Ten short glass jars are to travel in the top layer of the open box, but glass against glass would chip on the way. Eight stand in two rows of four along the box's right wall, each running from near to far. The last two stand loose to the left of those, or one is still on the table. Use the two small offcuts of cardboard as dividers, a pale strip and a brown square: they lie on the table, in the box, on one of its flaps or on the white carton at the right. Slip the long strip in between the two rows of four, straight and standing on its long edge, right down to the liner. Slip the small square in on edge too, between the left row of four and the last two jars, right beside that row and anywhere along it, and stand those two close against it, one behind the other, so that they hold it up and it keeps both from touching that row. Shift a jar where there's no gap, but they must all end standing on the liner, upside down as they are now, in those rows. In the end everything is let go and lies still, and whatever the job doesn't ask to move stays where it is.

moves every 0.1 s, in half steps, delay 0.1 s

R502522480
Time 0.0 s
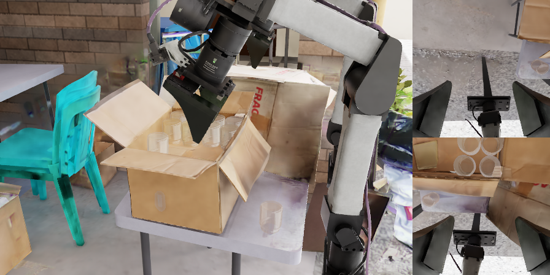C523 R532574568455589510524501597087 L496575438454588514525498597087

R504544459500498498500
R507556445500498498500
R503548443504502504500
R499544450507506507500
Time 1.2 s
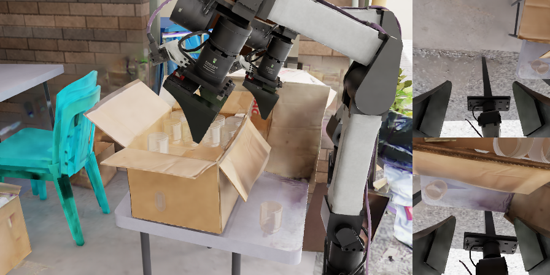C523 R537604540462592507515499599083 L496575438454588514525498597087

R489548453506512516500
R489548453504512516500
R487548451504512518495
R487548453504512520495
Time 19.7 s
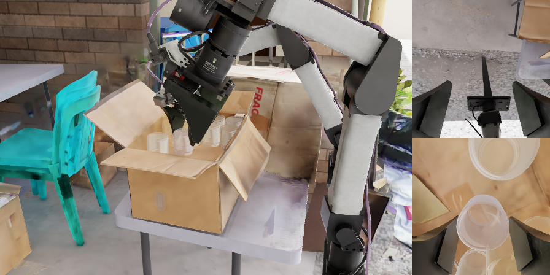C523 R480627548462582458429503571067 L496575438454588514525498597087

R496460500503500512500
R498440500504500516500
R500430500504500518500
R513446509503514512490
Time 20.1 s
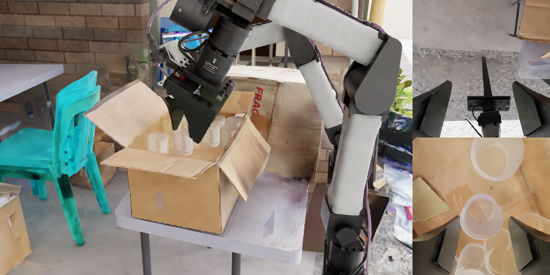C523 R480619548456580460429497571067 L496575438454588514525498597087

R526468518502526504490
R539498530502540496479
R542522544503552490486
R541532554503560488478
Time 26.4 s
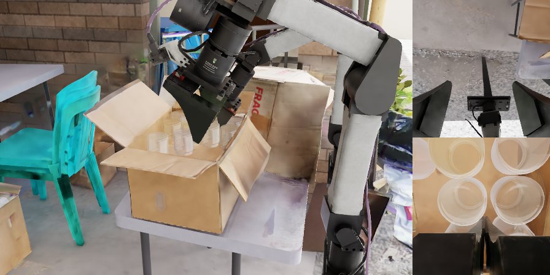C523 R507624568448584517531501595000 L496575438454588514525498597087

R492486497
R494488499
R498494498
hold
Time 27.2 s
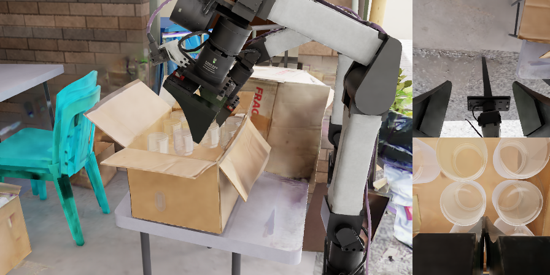C523 R505622568447583517531500595000 L496575438454588514525498597087

hold
hold
hold
R498500498 L501516526502500498500
L501530552501502494500
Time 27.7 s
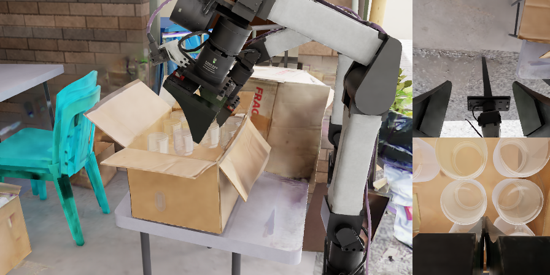C523 R506622568447583517531500595000 L496575438454588514525498597087

R498500496 L501542572501502494500
R498500496 L498528559
R498500496 L491526555502494500500
L490524559502492502500
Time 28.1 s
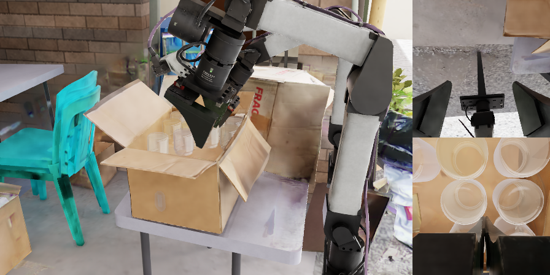C523 R506622567447583517531500595000 L497582449461591516529495595087

L491532575502494500500
L492528561
R500498500 L488532559500492498500
R502494504 L486536564500492498500
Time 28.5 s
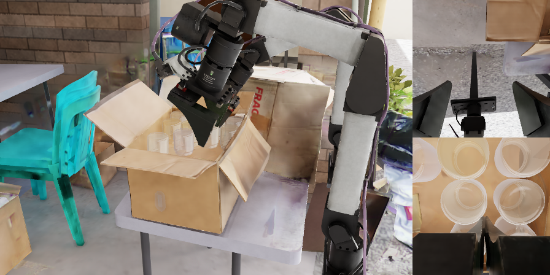C523 R505622567447583517531500595000 L498586460462591518530494595087

R507492505500500504500 L487544578500494496500
R507492505 L488538561500494498500
R509476505503500508500 L488536561498492498500
R508462503503498512500 L488536565498492498500
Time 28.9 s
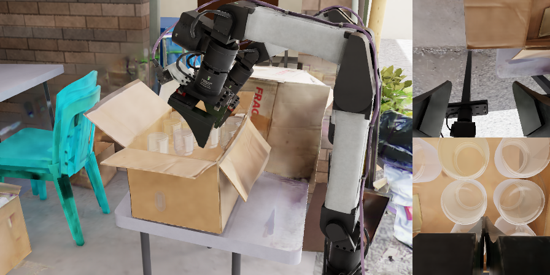C523 R505622567447583517531500595000 L498591470465592518531493595087

R508446503506498518500 L490542579498494498500
R510446503506498518500 L488534563
R515448507508498517514 L488530563500494500500
R519456510511498515506 L488530567500494500500
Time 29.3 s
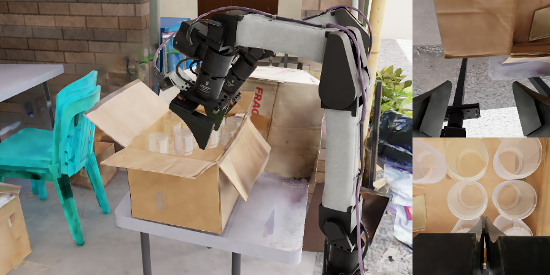C523 R505616567442579518531501595001 L498597480469593517532493595087

R521460514513496513500 L490536581500496498500
R521470514513496511500 L487526570
R530480523521494508505 L485524570500494502500
R539486532529494505505 L485522572500494504500
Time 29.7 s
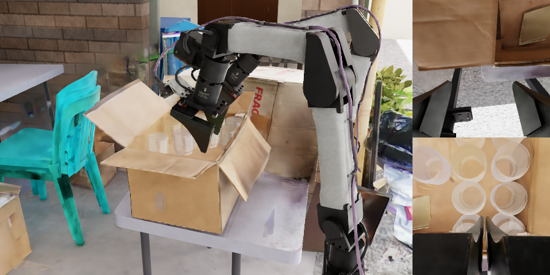C523 R507610567437575520530499595003 L499604490473595516532493594087

R542484542535492507500 L486528584
R528478539533494509500 L490526567500496502500
R526474544535494511505 L490530567
R529472545537494510505 L487530570498496502500
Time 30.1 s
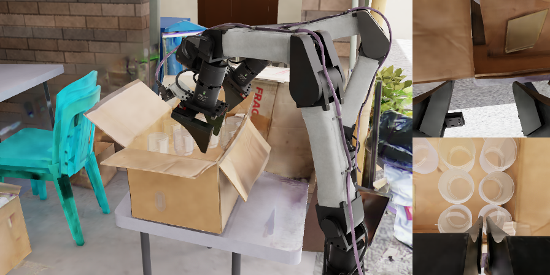C523 R513609571437572527526487596006 L499609502475595516533493594087

R537472551539494508500 L488536584
R529472545535494509500 L491532569498498502500
R527470546535494509500 L494540563496498500500
R531472547537494506500 L492542561496496500500
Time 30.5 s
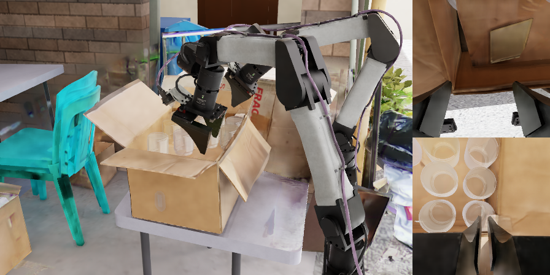C523 R517607575435567535524474594009 L498615512476596515534494594087

R539470550541496506500 L493550571496498500500
R530470543535496507500 L497544557
R530468543537496506508 L499554548494498501500
R533468547539496504508 L496562543494498501500
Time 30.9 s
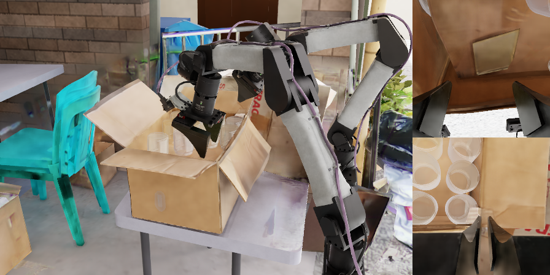C523 R522604580434563542522463590010 L498622520478597514535495594087

R541468552542498502505 L492574547494500501500
R530470543537498504500 L494562539
R537464551542498502505 L495538527
R548462558550498499505 L496510517
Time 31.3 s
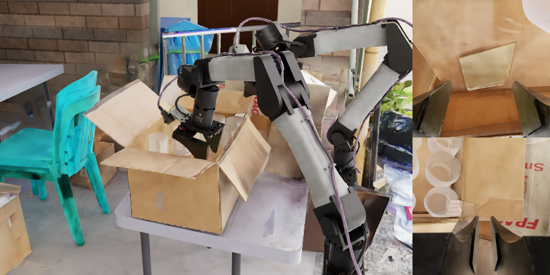C523 R528601585434556550520449584017 L499633525481598510536497593087

R561458566558502496507 L493498513501498506500
R563452568564502494505 L493498511501498506500
R557454567565504492506 L495498511
R555456565565506490500 L495498509
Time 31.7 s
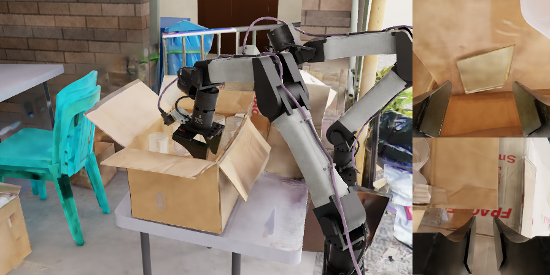C523 R536598593437547561518432571025 L498633526480597511535497593087

R550460559565508488500 L497500508
R548460556565510486500 L498504504
R543464548565512486500 L500508502
R540466544565516486500 L500508498
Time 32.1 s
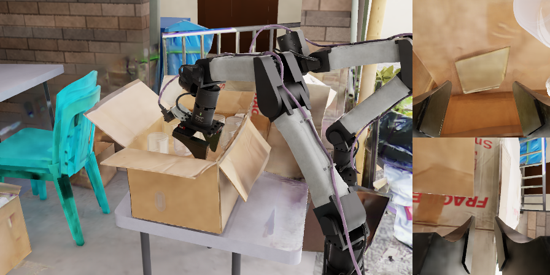C523 R543598600443536573512415551027 L498632527478597512535497594087

R532472537561518486500 L500506498
R527474532559520486500
R517478530547518491500
R508482525536512499500
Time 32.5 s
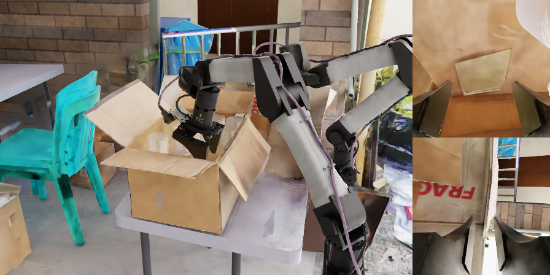C523 R547600605451525584504405530027 L498633527478597511535498594087

R506478522527508505500
R506478518521506508500
R506484516517504508500
R506492516513504507500
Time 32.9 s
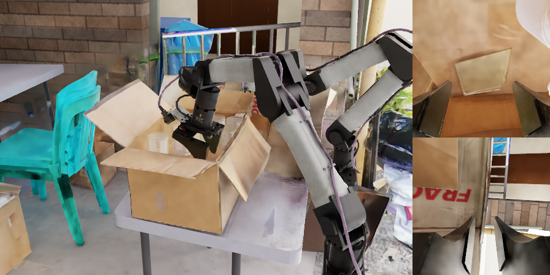C523 R546600608454518587502402522027 L498633527478597511535498594087

R508498515511504505500
R507500513511502505500
R509496509511502505500
R511494505511500505500
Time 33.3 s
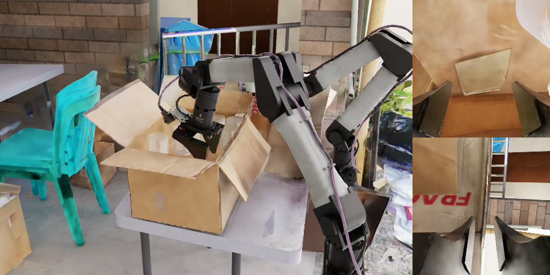C523 R545601610455517588502402520027 L498633527478597511535498594087

R510490503509500505500
R510492503509500505500
R510492501508500503500
R510492501508500503500
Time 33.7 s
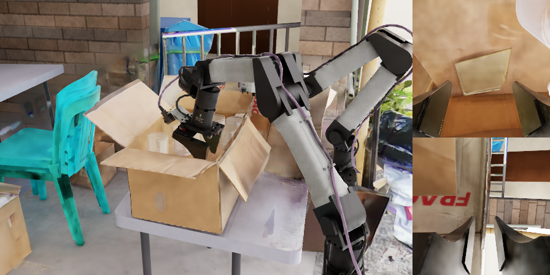C523 R545601611455516588503402519027 L498633527478597511535498594087

R508492501506498503500
R504488502507498505500
R500486500505498506500
R496490496502496504500
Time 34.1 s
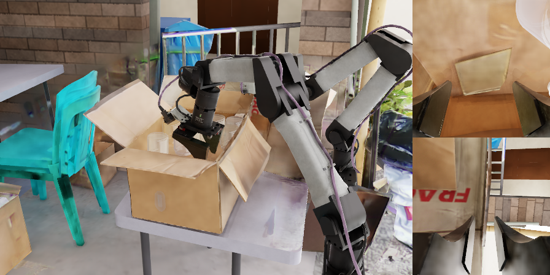C523 R547601611456514589503402517027 L498633527478597511535498594087

R496494496
R496498498
R498502498
R498504500
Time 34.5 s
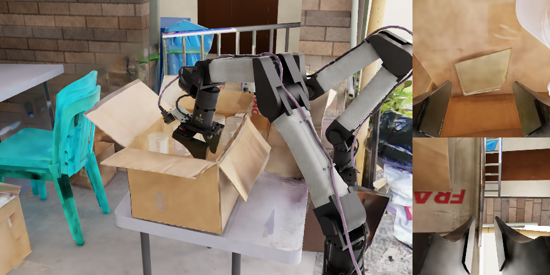C523 R547599611455512588505401516027 L498633527478597511535498594087

R500504500
R500504500
R500504500
R500504500
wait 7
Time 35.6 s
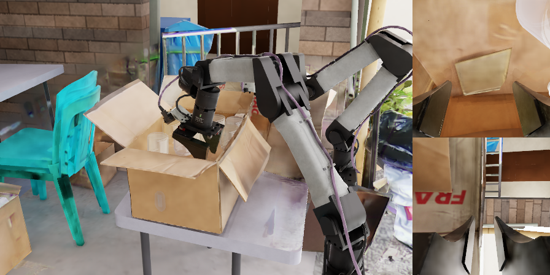C523 R546600611454512588505401516027 L498633527478597511535498594087

hold
hold
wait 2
R493500511 L504504502500496504500
R486502519 L508506503501492506500
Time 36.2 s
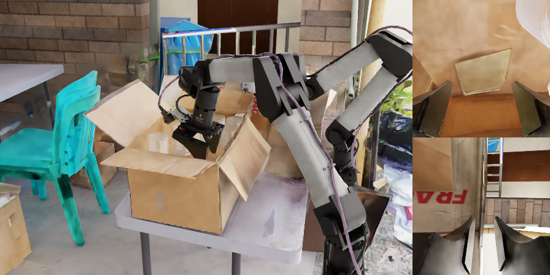C523 R546600611455513588504401517027 L498633527478597511535498594087

R481502528 L510516501499492506500
R479486532505500508500 L508516501498494504500
R479470528509500513500 L502506504501496506500
R480464526510500515500 L498502504501496506500
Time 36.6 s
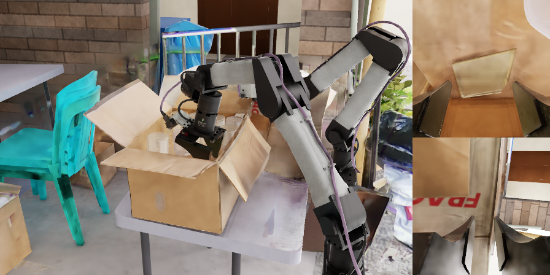C523 R545606614457519588499402521027 L499636527478597509533499595087

R480464524509498513500 L498506500
R482466526509498513500 L500508500
R482468522509498511500 L502510500498498502500
R484470522509498511495 L502512498
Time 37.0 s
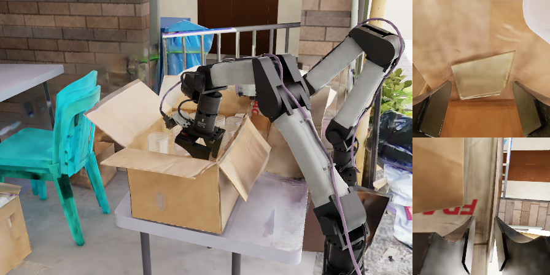C523 R544605616457518588500402520027 L499636527478597509532499595087

R484470520509498511495 L502514498496500500500
R486470517509498511500 L502514498
R487470513509498509500 L502514498
R489468511509498509500 L502514498
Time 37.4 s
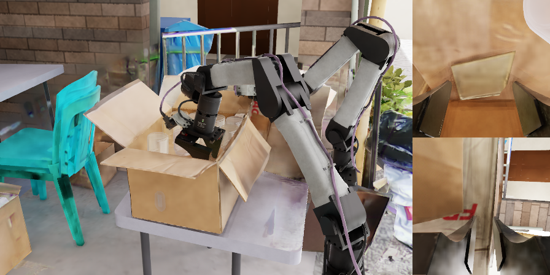C523 R543606618456518588501402520023 L499637527478597509532499595087

R491468511509498509500 L502514498
R491470511509498509500 L502514498
R493470509509500509500 L502514498
R493474507507500509500 L502514498
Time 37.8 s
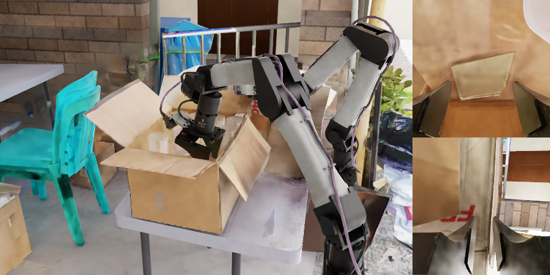C523 R542604619456516588502402519023 L499637527478597509532499595087

R494482505505500506500 L502512498
R498492502 L502512498
L502508500
L502504500
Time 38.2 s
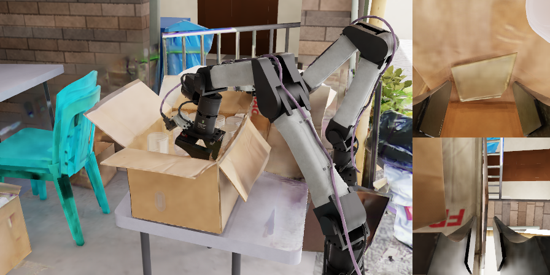C523 R541601619455512589505401516023 L499638527478597507532500595087

R500504500
R500504500
R500504500
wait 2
R502500502 L500504500
R502496502 L500506500
R503496506 L500506498
R501498506 L500506500
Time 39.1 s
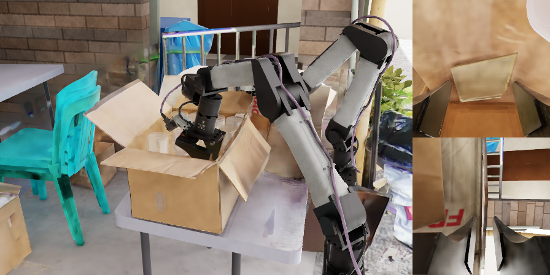C523 R541601620456512589505401516023 L499638527477597507532500595087

R501502508 L500506500
R501508508 L500506498
R501510508498498498492 L500506498
R501510508498498498492 L502506498
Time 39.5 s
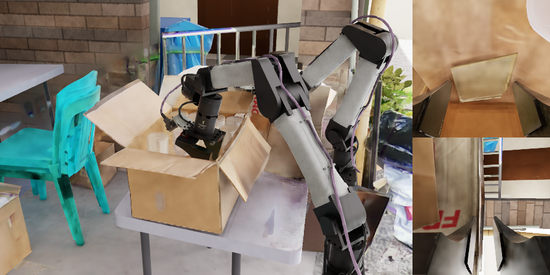C523 R542600621456512589506401516022 L499638527477597507532500595087

R498506504500498500495 L502506500
L500506498
L500506498
L500506500
